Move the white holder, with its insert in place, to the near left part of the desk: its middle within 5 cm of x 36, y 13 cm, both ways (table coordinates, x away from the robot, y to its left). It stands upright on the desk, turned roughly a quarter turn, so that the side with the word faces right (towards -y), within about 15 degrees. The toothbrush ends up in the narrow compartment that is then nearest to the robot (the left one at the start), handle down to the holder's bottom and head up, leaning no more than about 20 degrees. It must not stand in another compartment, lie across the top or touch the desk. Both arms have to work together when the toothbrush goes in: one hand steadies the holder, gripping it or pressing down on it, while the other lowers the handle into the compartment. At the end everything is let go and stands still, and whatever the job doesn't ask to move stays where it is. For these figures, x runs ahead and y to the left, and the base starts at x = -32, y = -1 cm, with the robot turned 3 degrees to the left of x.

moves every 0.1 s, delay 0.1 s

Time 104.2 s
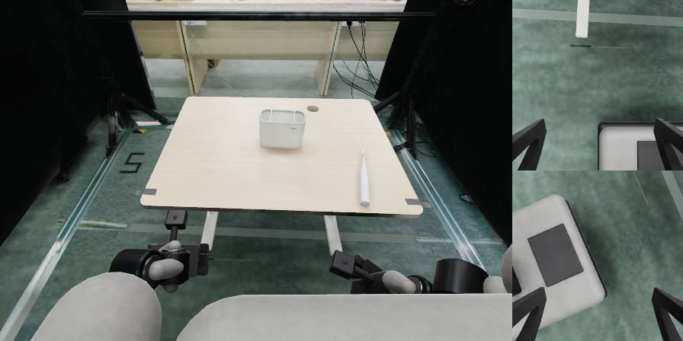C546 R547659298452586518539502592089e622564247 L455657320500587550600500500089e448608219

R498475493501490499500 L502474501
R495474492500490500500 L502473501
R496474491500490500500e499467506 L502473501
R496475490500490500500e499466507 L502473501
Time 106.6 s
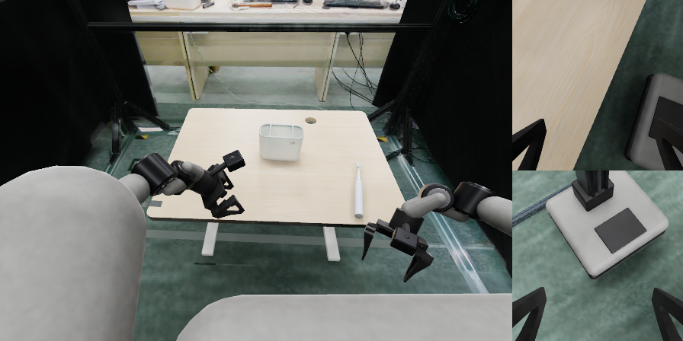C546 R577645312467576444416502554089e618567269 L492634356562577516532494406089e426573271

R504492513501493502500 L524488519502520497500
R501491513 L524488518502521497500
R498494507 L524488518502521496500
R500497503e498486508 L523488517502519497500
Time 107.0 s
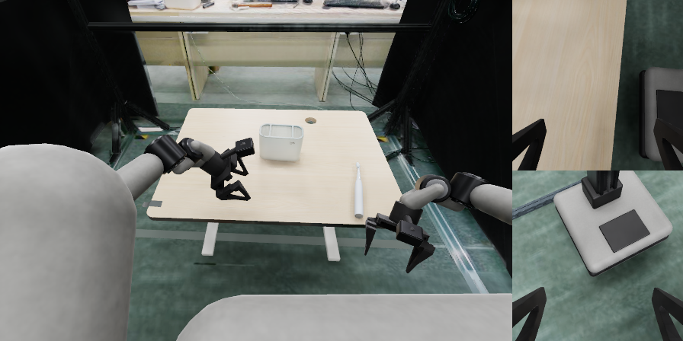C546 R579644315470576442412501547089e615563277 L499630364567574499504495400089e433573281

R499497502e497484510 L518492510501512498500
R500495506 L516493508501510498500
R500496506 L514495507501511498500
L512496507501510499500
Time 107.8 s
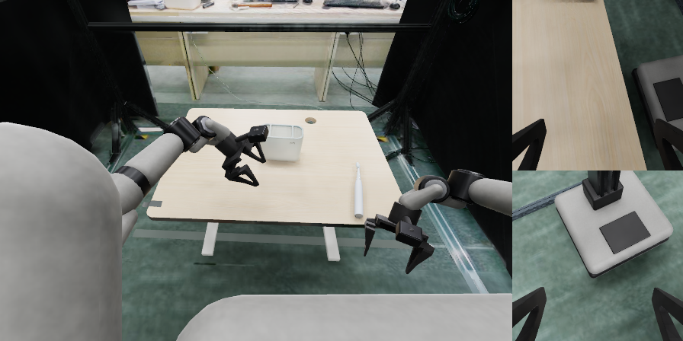C546 R579644315470575442411501546089e613558282 L508626371568571482476498403089e446572294

R501500498 L508497504500506500500e510487513
R500501497e495488508 L509494505501506499500
R501500497e494487509 L510494504501505499500
R501498503 L506498501500503500500
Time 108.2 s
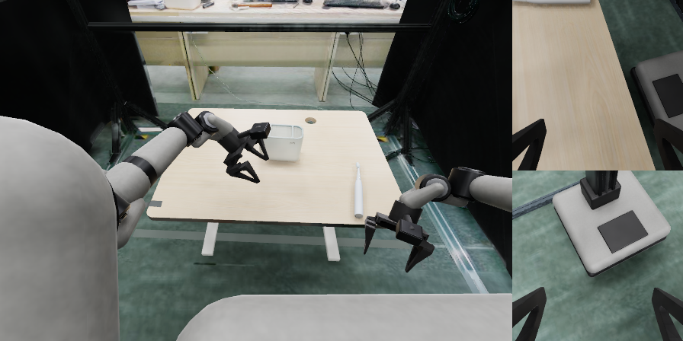C546 R579644315469575442412500547089e612556283 L510625373567571478470499405089e450569298

R500497503 L502499500
L501498500
R501501498 L502499499
R501501498 L502499499
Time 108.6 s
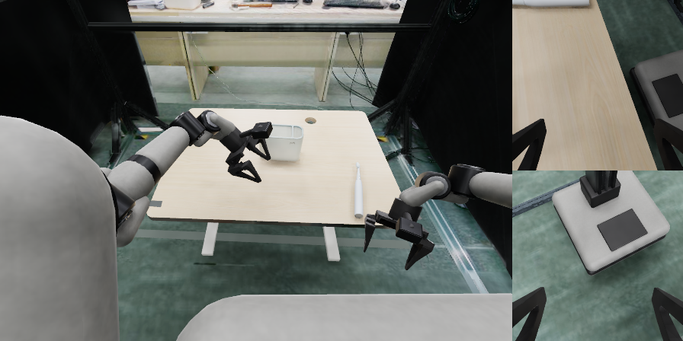C546 R579643316469576443412500547089e612555284 L510625373567571477469499405089e451569299

hold
hold
hold
hold
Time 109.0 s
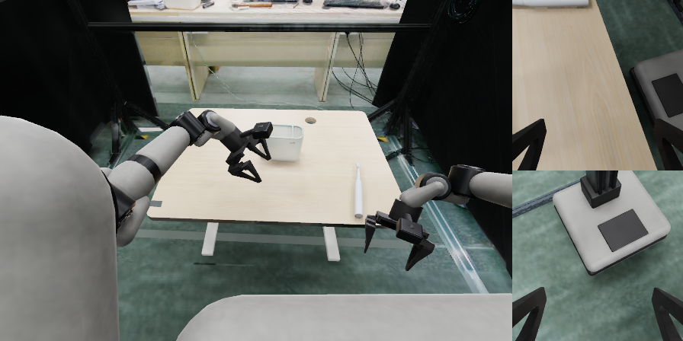C546 R579643316470576442412500547089e612555285 L510625373567571477468499405089e451569299

hold
B504497503
B508495505
B513493507
B516491507
B517491507
B517491507
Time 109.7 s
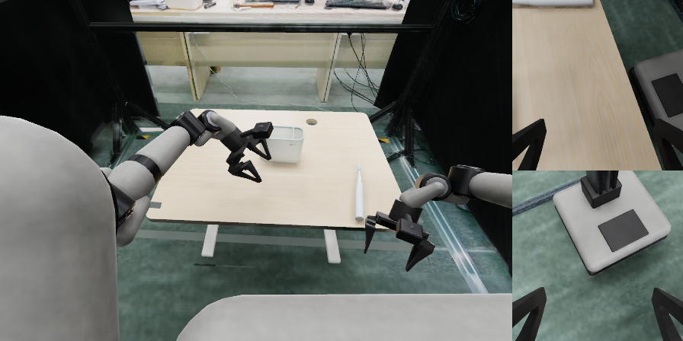C546 R571640318470576442411500546089e603551287 L502622375567571478469499405089e443565301

B517491507
B517491507
B517491507
B517491507
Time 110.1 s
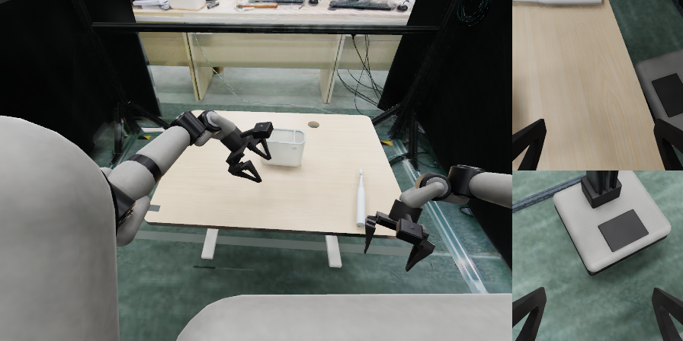C546 R574643317470576442411500546089e607554286 L505625373567571478469499405089e447568299

B517491507
B517490507
B517490507
B517490507
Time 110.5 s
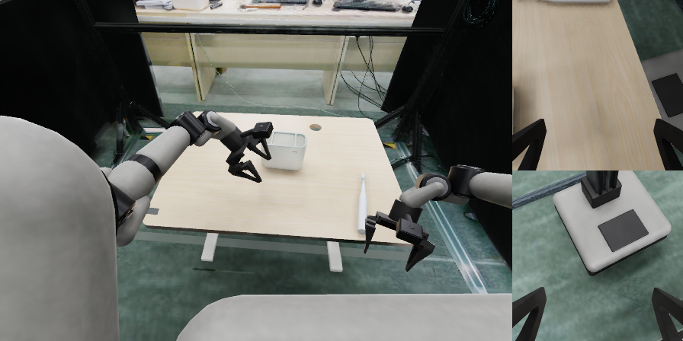C546 R578646313470576442411500546089e611557282 L509628370567571478469499405089e450572296

B517491507
B517491507
B517491507
B517491507
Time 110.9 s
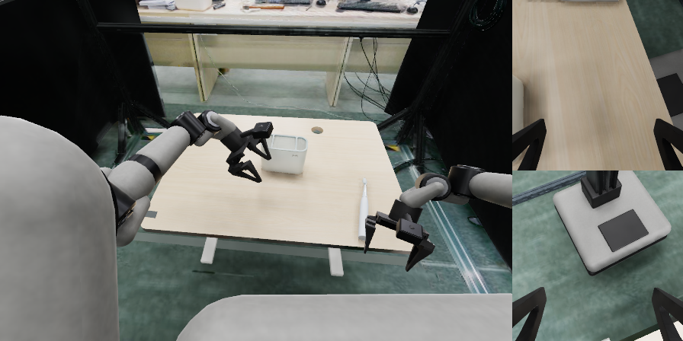C546 R574643315470576442412500547089e606554284 L505625372567571477468499405089e446569298

B517491507
B517491507
B516491507
B516491507
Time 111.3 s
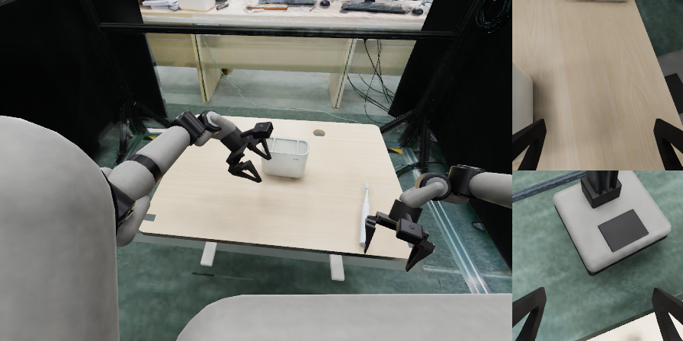C546 R575644317470576442411500546089e607555286 L506626374567571477469499405089e447569300

B516490507
B517490507
B517490507
B517491507
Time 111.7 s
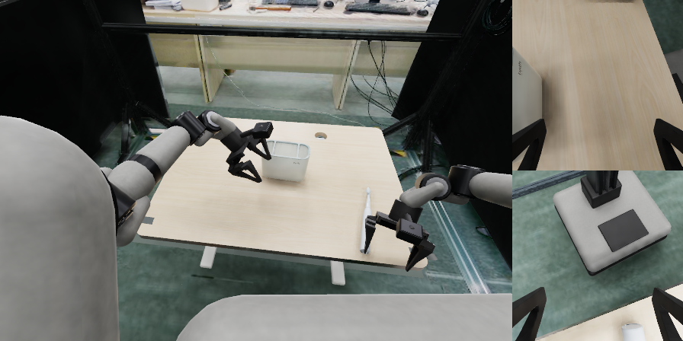C545 R573640318471576442411500545089e606551287 L504622374567571478470499405089e446565299

B517491507
B517491507
B517491507
B517491507
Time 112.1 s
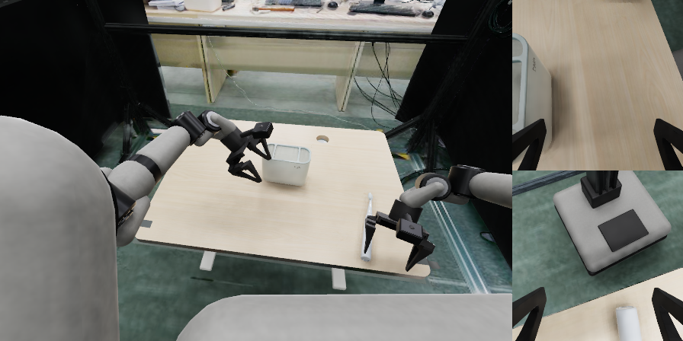C545 R569641317469576442412500547089e602553286 L501623375567571477468499405089e441567301

B517490507
B517490507
B517490507
B517491507
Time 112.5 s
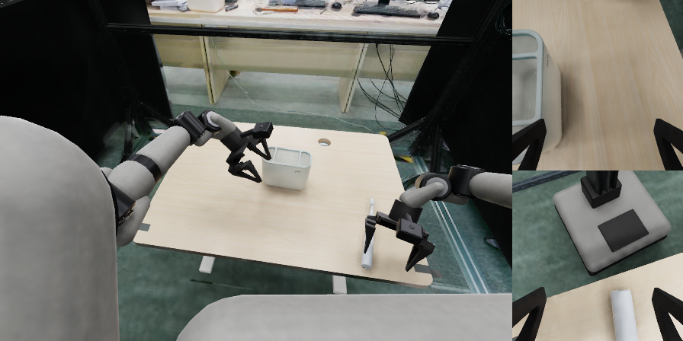C545 R576641313470576442412500547089e608552282 L507623370567571477468499405089e448566296

B517491507
B517491507
B517491508
B517491507
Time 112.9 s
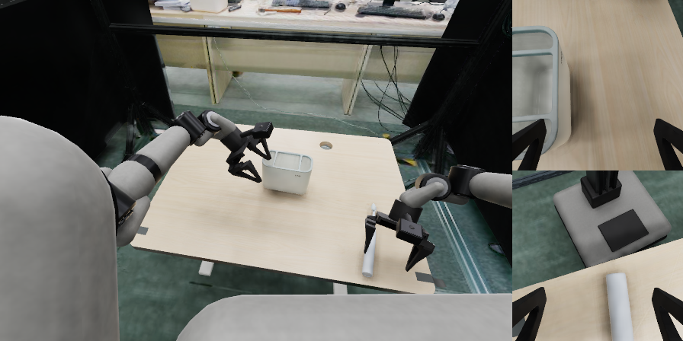C546 R575645315470576442411500546089e608556285 L506627372567571478469499405089e447571298

B517491507
B517490507
B516490507
B516490507
